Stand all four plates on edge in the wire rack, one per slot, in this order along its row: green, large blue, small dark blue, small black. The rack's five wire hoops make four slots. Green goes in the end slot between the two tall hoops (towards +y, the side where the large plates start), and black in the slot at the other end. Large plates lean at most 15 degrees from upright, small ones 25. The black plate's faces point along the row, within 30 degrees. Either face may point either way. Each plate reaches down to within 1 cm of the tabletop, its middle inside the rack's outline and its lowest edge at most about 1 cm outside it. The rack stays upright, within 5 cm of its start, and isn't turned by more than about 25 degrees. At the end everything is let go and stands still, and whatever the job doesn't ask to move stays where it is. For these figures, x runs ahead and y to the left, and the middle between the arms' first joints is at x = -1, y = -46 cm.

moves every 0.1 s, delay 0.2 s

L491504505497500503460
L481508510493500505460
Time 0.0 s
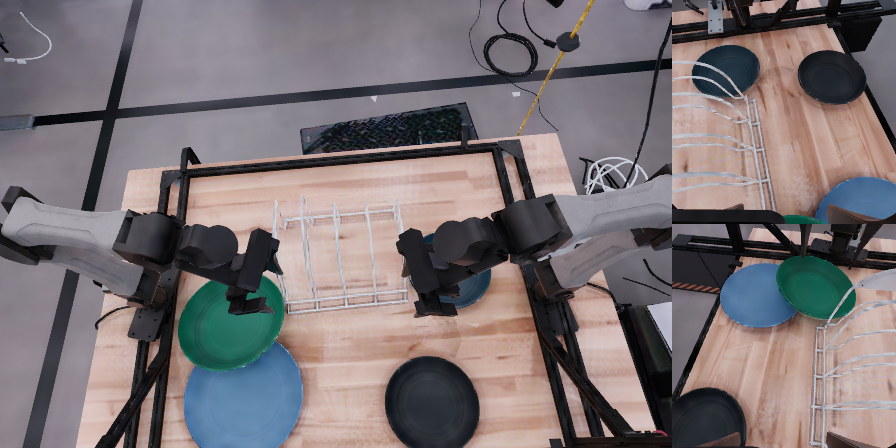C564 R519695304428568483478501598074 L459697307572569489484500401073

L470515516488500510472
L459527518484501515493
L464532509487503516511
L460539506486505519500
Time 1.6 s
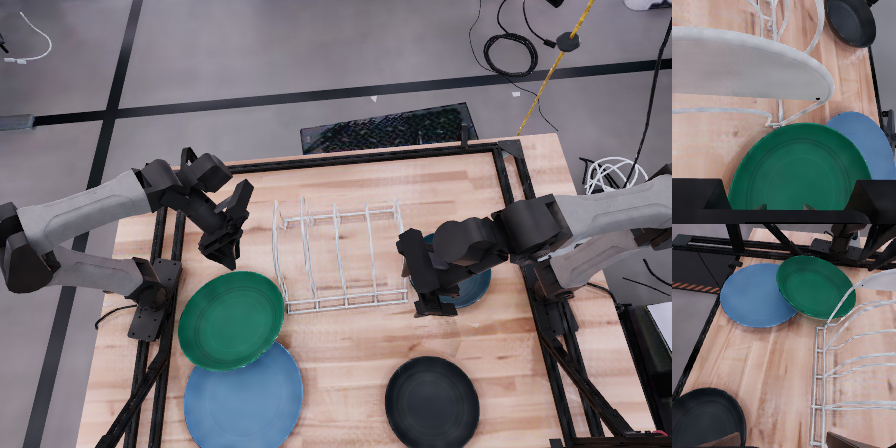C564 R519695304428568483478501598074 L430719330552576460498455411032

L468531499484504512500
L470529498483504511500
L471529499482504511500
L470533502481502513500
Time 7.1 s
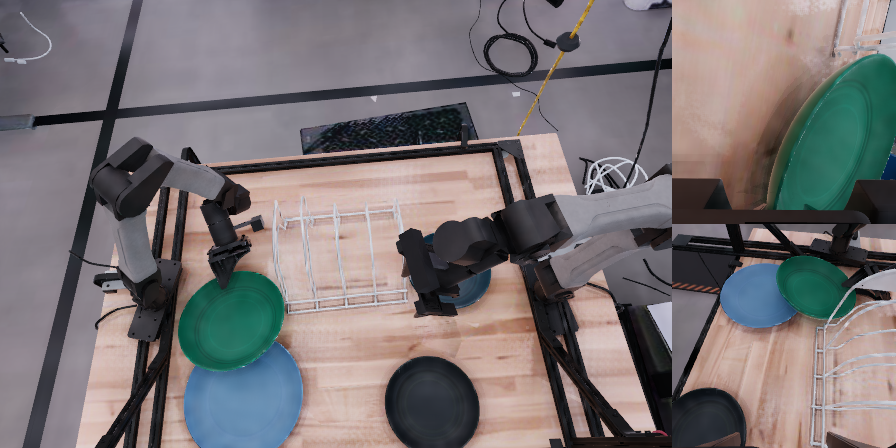C564 R519695304428568483478501598074 L413752328528559424521419445032

L499501500
L499502500
L499502500500501501468
L499502500500501501468
L499501499499501501481
L498501499499501501494
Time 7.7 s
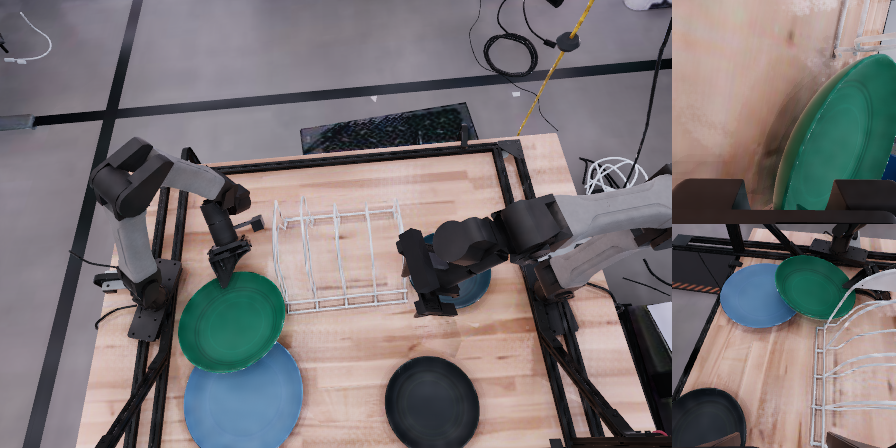C564 R519695304428568483478501598074 L414753328528560425521420444013

L498500498499500501494
L498500498499500501494
L500493500503501498494
L502486502507501495494
L505476504513502490494
L507468505516502487494
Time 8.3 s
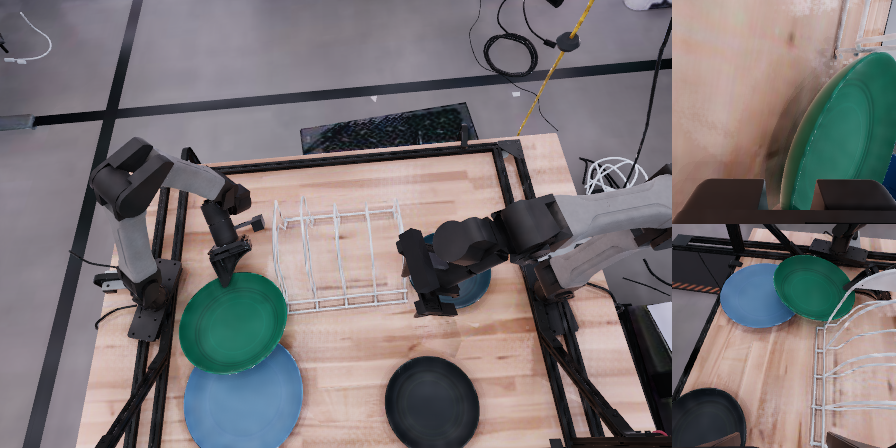C564 R519695304428568483478501598074 L414753329528561425520420443006

L507463503518503487494
L506461500517503489494
L504458496516503490494
L502457494515502491494
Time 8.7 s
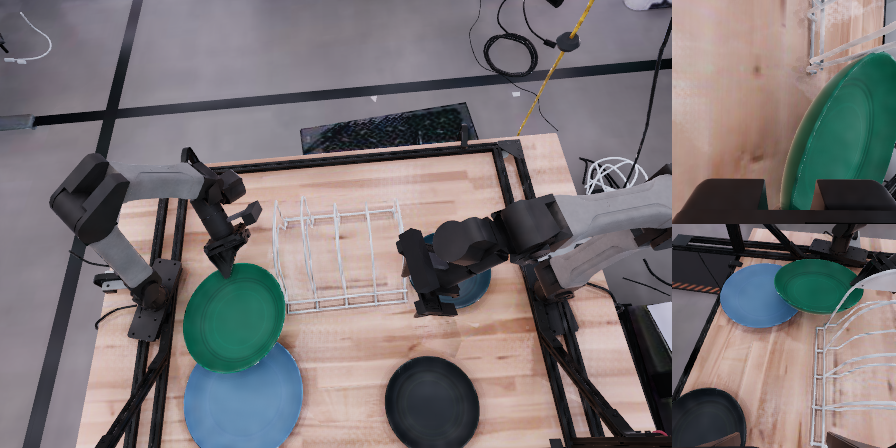C564 R519695304428568483478501598074 L418744332536570439504433426006

L503454494515502491494
L505451496516502491494
L508448496517503490494
L508447496518502490494
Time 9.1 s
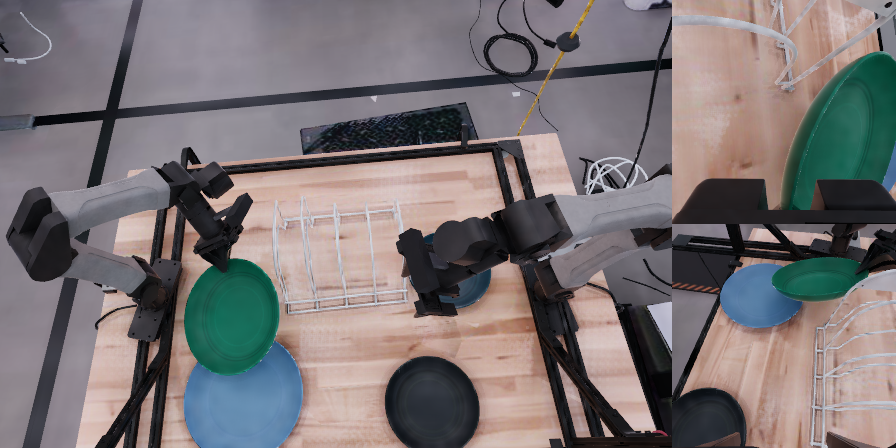C564 R519695304428568483478501598074 L420731331544576452492451413006

L508446494518502490494
L508446494518502490494
L510445495518502490494
L511444496519502489494
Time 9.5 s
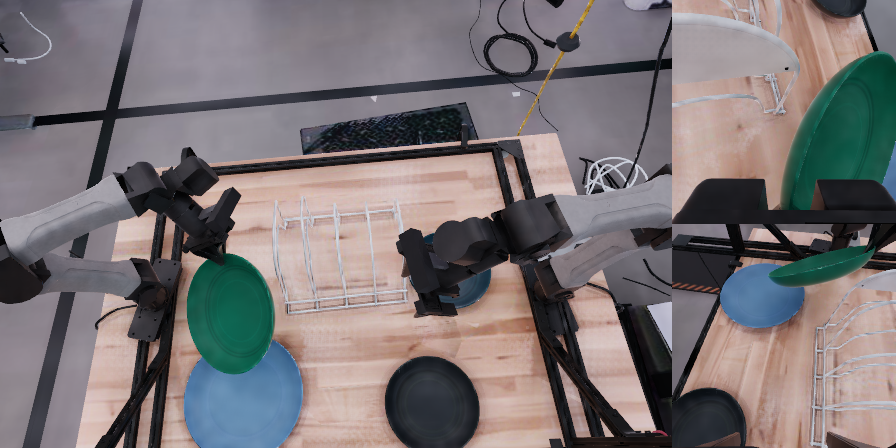C564 R519695304428568483478501598074 L424717330551579464481470407006

L513443497519503489494
L514442497520503488494
L517440499520503488494
L519440500519504488495
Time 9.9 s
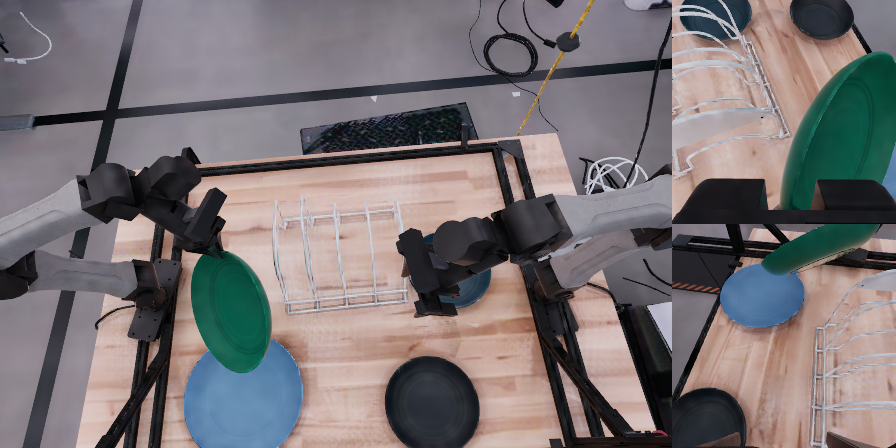C564 R519695304428568483478501598074 L430698327559577477468496405006

L524441503519505488495
L528444505519506489496
L533445508519508488496
L536445510519511487496
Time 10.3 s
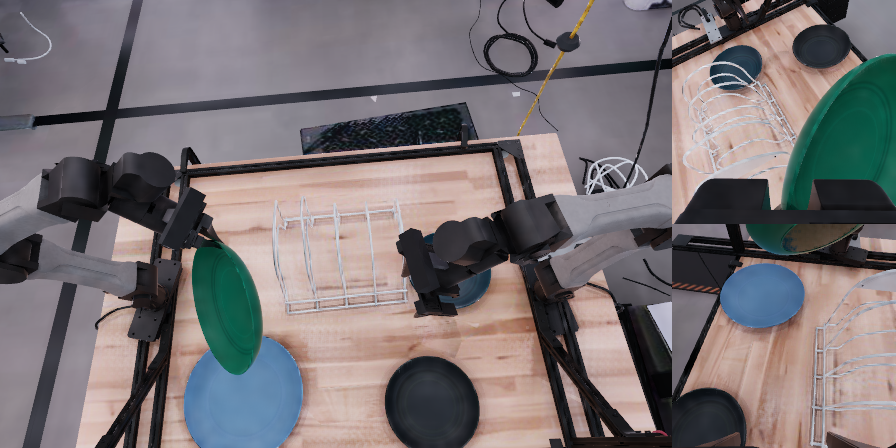C564 R519695304428568483478501598074 L436680324568572484461516409004

L540446513517514486496
L543449514515517485496
L544456515512520485496
L544462516508522484496
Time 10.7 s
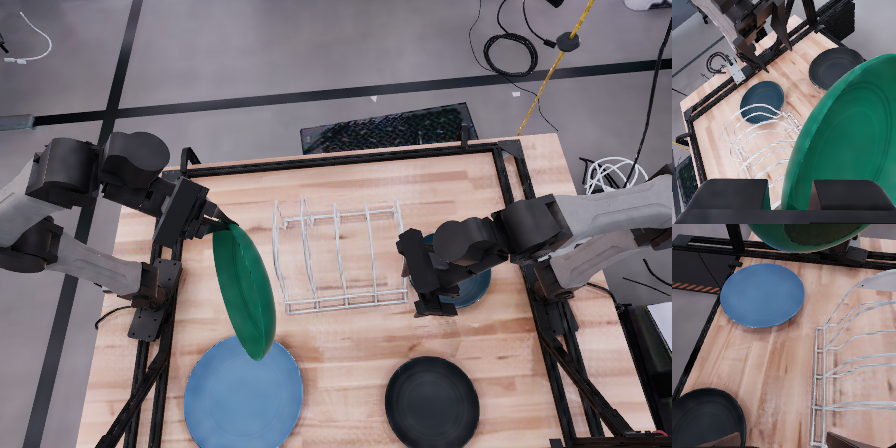C564 R519695304428568483478501598074 L447663325575565488456535418004

L533473512505520486496
L523481505503518488496
L515485500502515489496
L514483500501512489496
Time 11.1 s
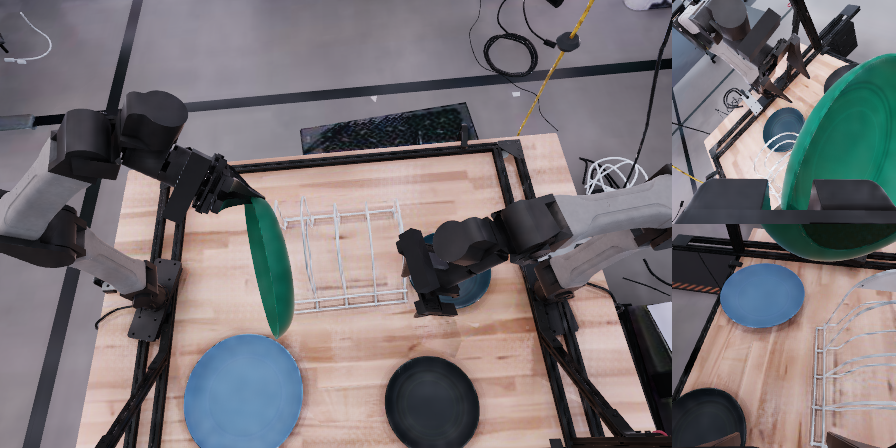C564 R519695304428568483478501598074 L461652332580556481449548429004

L515482503501510489496
L517483505501509488496
L518482506502508488496
L516482505502506489496
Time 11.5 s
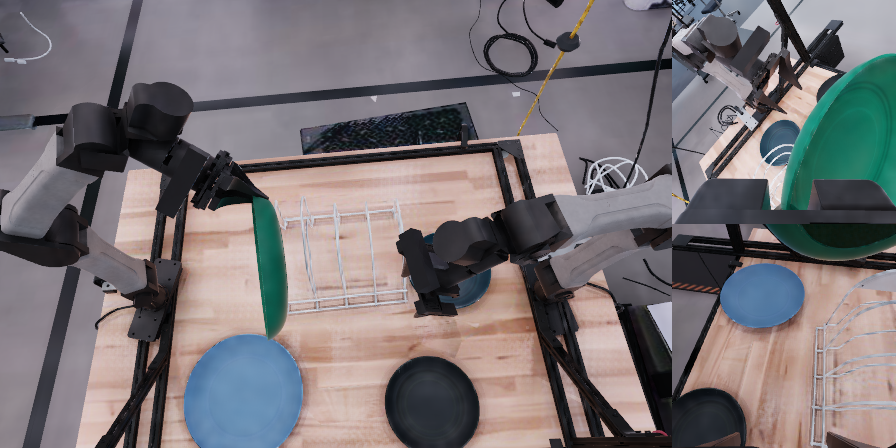C564 R519695304428568483478501598074 L463651331579553470443549435004

L514485504502504491496
L512486505502503492496
L510485506502502492496
L509485506502502492496
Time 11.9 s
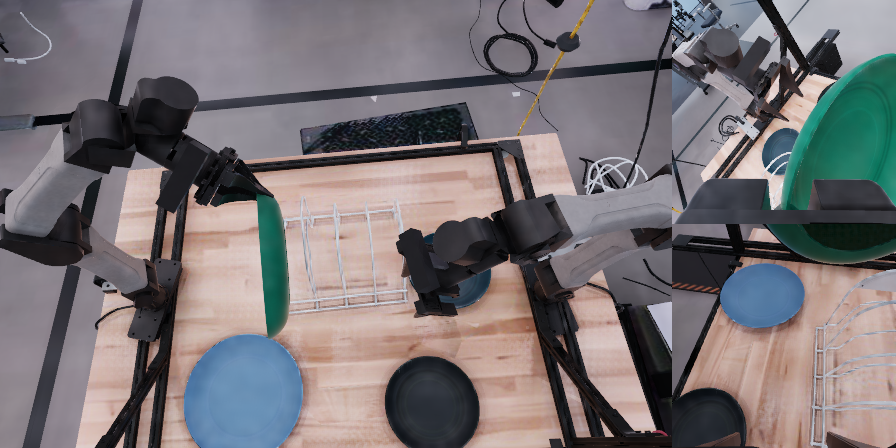C564 R519694304428568483478501598074 L465650331580550466441551437004

L509486506502501492496
L508488505502501493496
L506491503502501495496
L503495501
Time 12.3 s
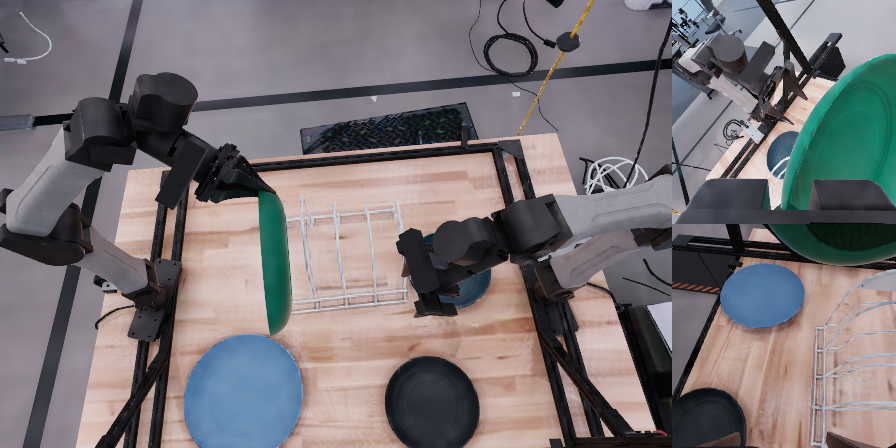C564 R519694304428568483478501598074 L466649332581547466443554438004

L501498501
hold
L499502500
L499502500
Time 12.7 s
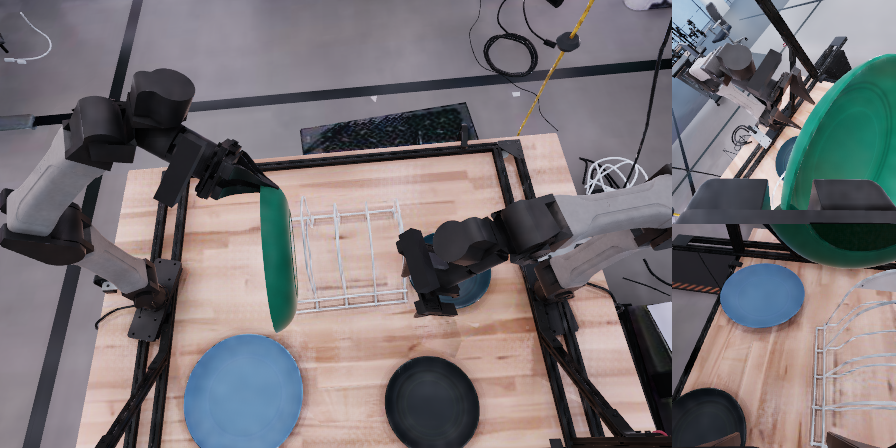C564 R519694304428568483478501598074 L467646333583544466444557439004

L499502500
L499502500
L499502500
L499502500
L499502500
L499502500
hold
L499502500
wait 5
L499506503499501499496
L499510507498502496496
L498515512498503494496
L497509513499504490496
L497501512501505488496
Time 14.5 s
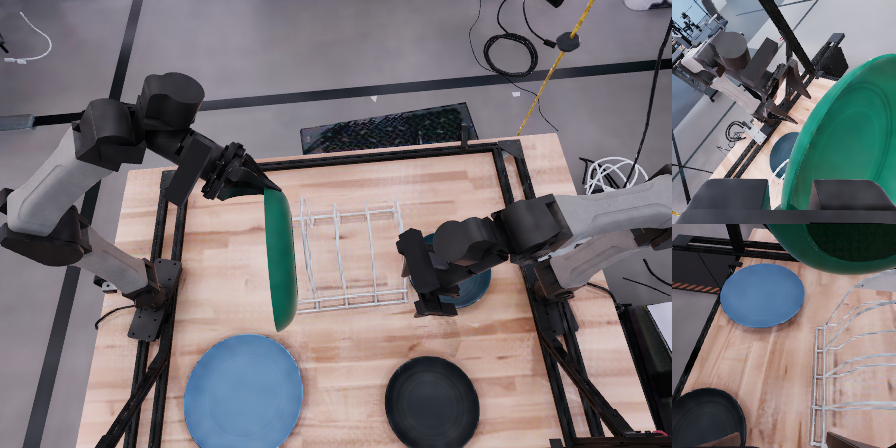C564 R519694304428568483478501598074 L467653335581547465443553437004

L496498510503505488496
L495500510504505490496
L493503510505505492496
L494509514505505493496
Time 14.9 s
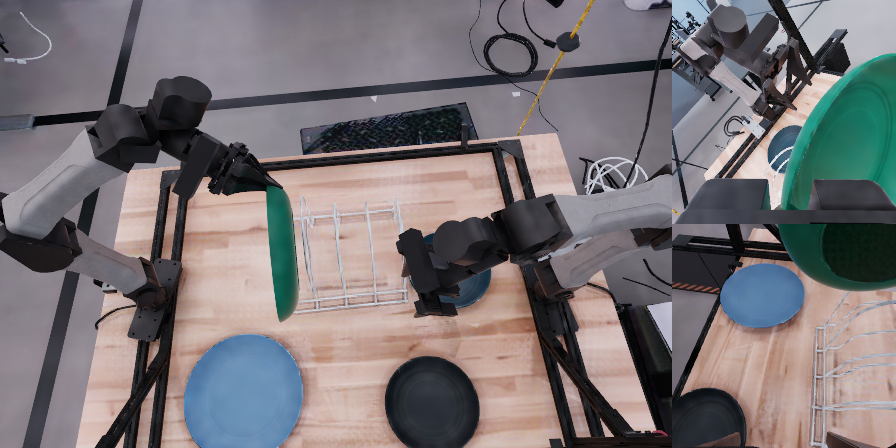C564 R519694304428568483478501598074 L466660341583544465445553436004

L494515517505504493496
L495522520506504494496
L496525520506504495496
L497518516506504495496
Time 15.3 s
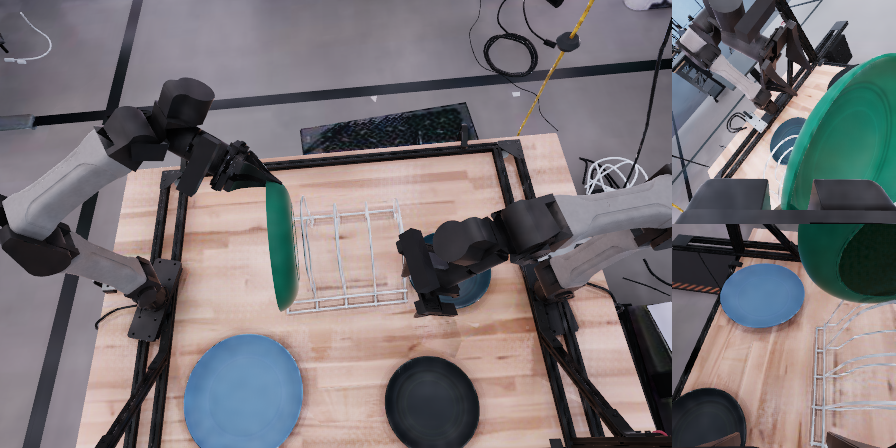C564 R519694304428568483478501598074 L464668348583543465445556438004

L498519515506504494496
L498522516506504494496
L499521514505504495496
L500521514506504495496
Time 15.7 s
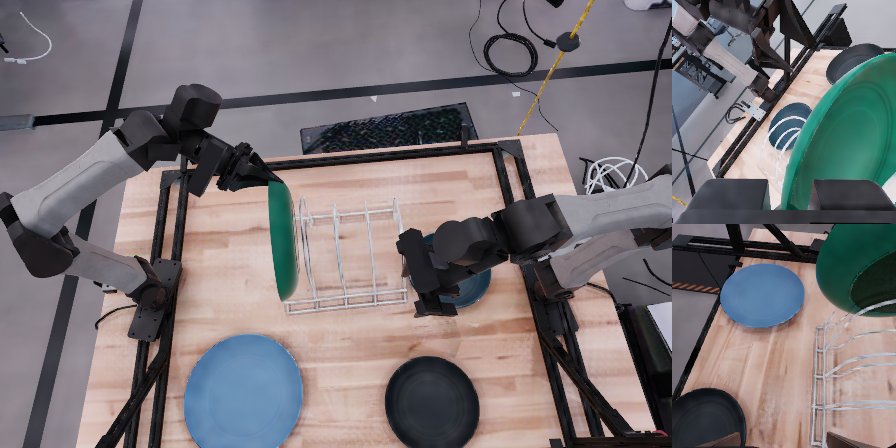C564 R519694304428568483478501598074 L462677354583544466445558440004

L503523514506504495496
L503524512505504496496
L505527512504503499496
L508525510504503500496
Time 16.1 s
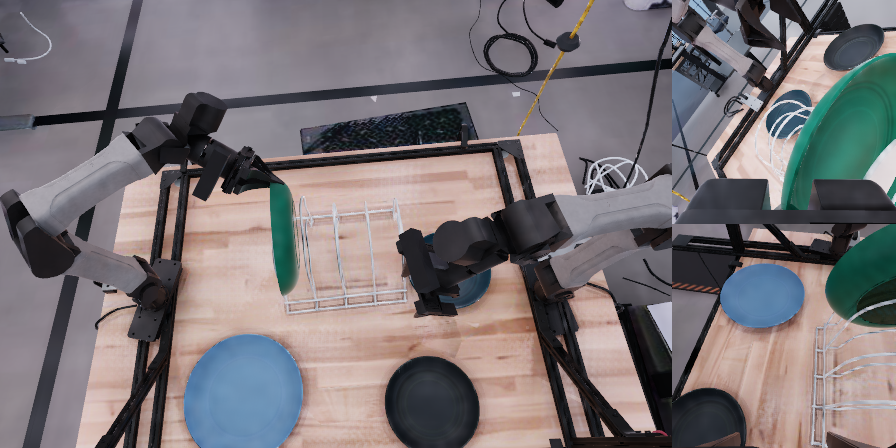C564 R519694304428568483478501598074 L460688359583545468445560443004

L508522509503503500496
L506522508502502501496
L505520507
L505518507502501501496
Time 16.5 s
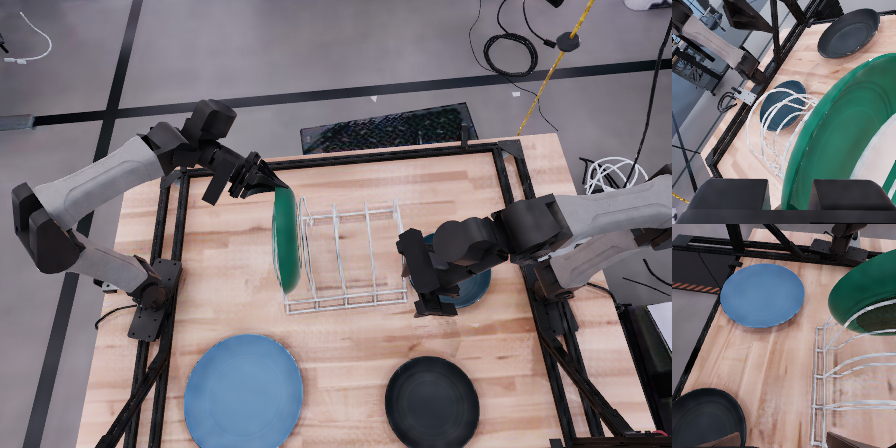C564 R519694304428568483478501598074 L461696362582547467443561445004

L504516507
L504514507502500501496
L503514506
L503514505501500502496
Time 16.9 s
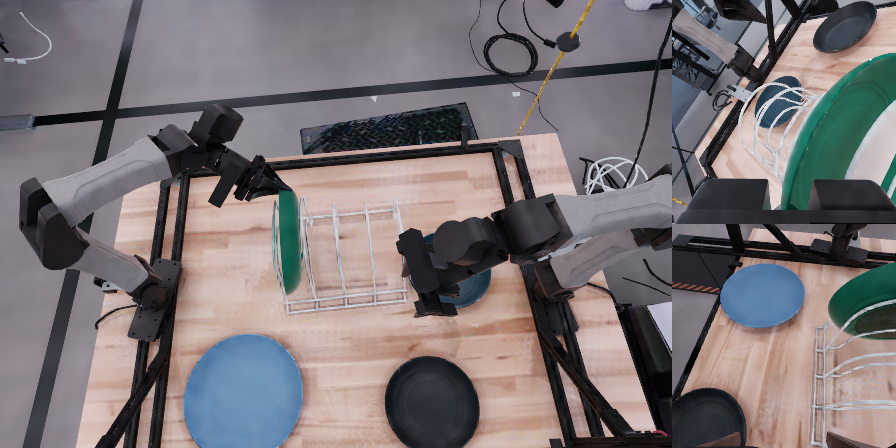C564 R519694304428568483478501598074 L462700363581548466441560446004

L504514505
L504513505
L503510504
L502507502
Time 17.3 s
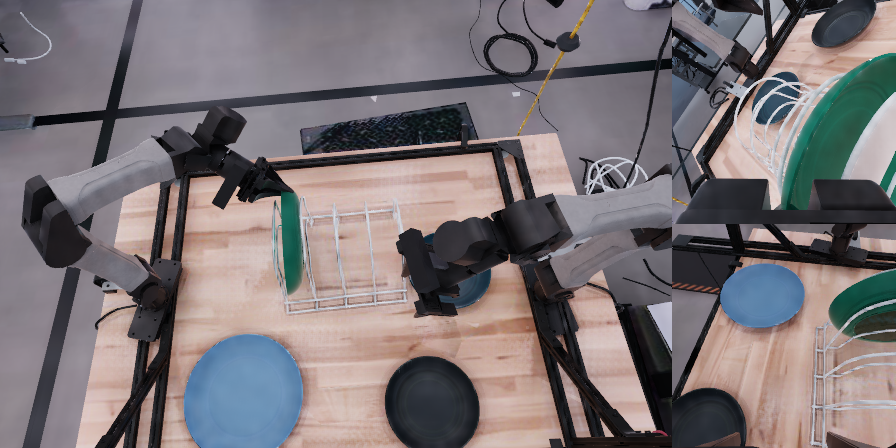C564 R519694304428568483478501598074 L462703364580549467441560446004

L502506502
L501506502
L501506502
L501505501
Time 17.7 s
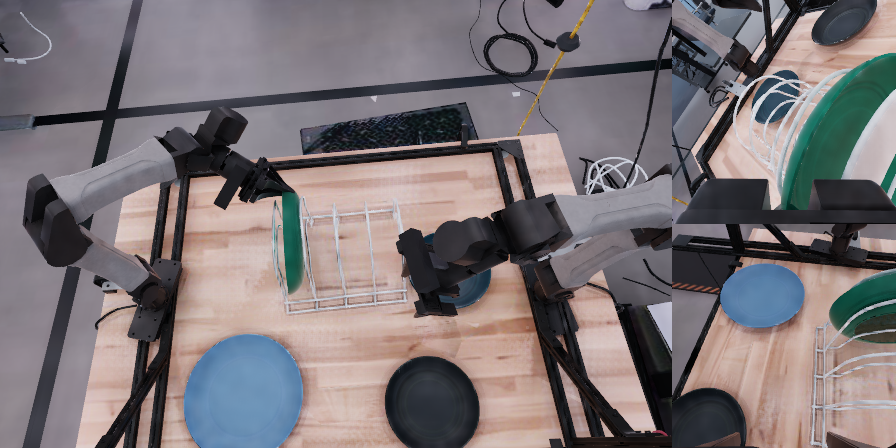C564 R519694304428568483478501598074 L463704364580549467441560446004

L501503501
hold
hold
hold
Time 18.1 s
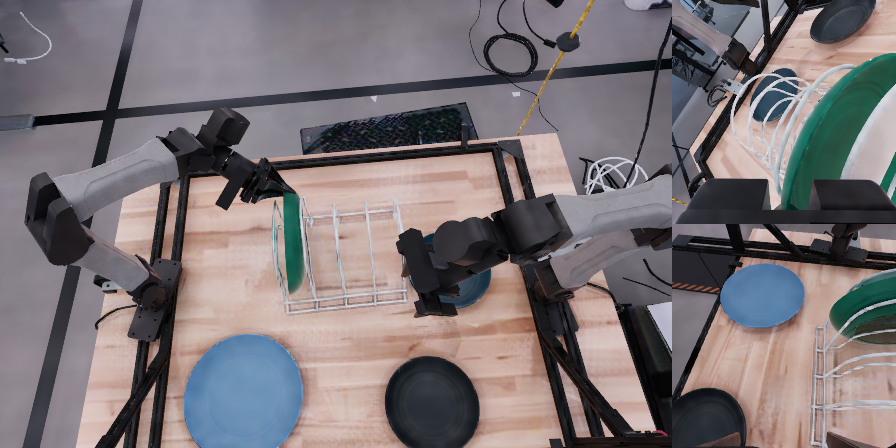C564 R519694304428568483478501598074 L463705364580550467440560446004

hold
L501499501500500501516
L502498502500500501516
L502497502500500500516
L502496501
L502494501
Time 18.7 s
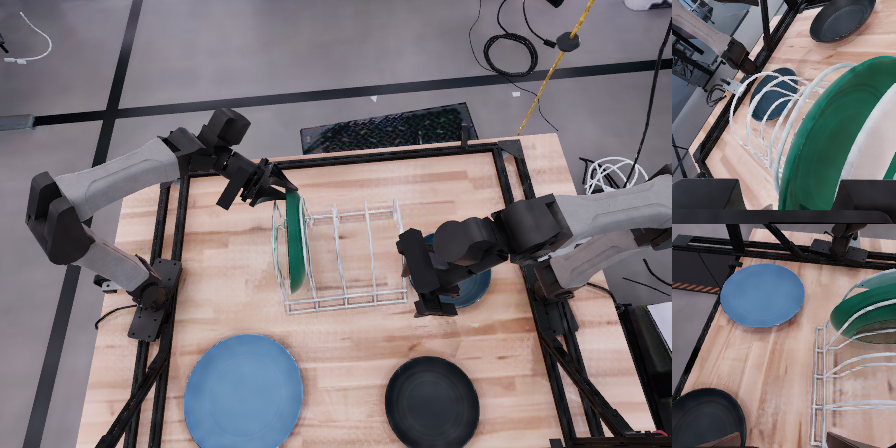C564 R519694304428568483478501598074 L463706365580550467440559446022

L502494501
L502494501
L502494501
L502494501
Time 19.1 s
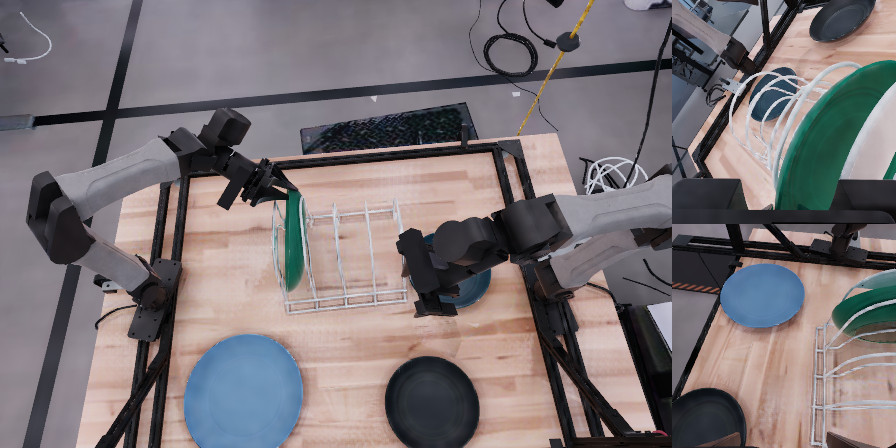C564 R519694304428568483478501598074 L463706365580550467440559446021

L501496501
hold
L499502499
L499502499
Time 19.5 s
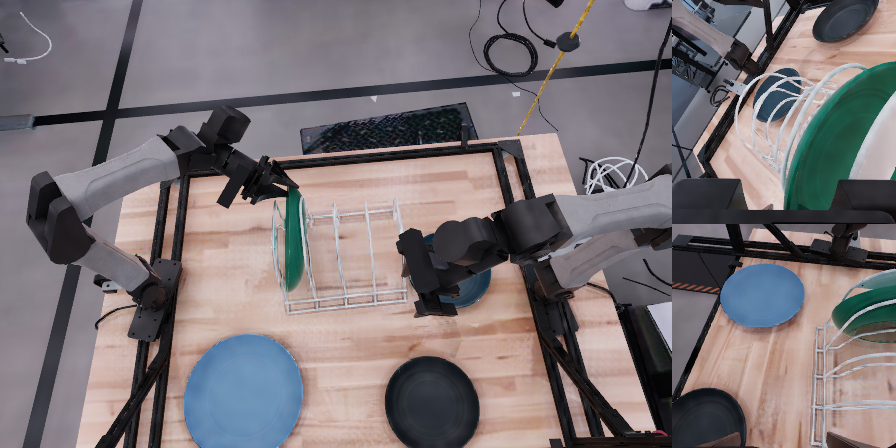C564 R519694304428568483478501598074 L464704365580550467441561447021

L499502499
L499502499
L499502499
L498501499
L498501499
L499502499
hold
L490492502500500502500
L480484505501500503500
L470470497503500508511
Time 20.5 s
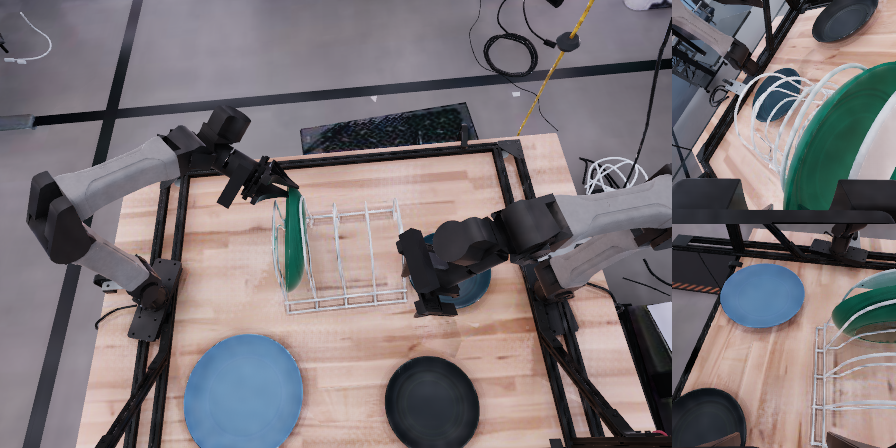C564 R519694304428568483478501598074 L464704365580550467441560447021

L463462486505501512511
L465465469506501516507
L467470459507501517500
L471478452506501519500
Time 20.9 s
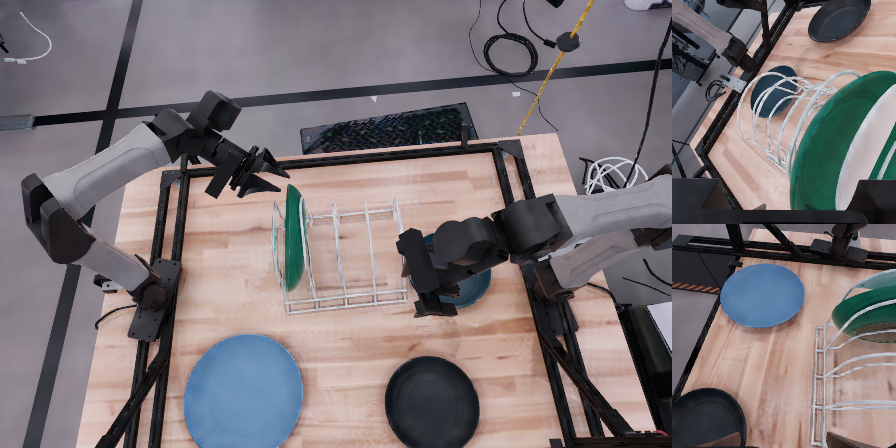C564 R519694304428568483478501598074 L458695366577556468437557447033

L477489467504499515500
L480494471503496515500
L482497468503494516500
L485492460504494517500
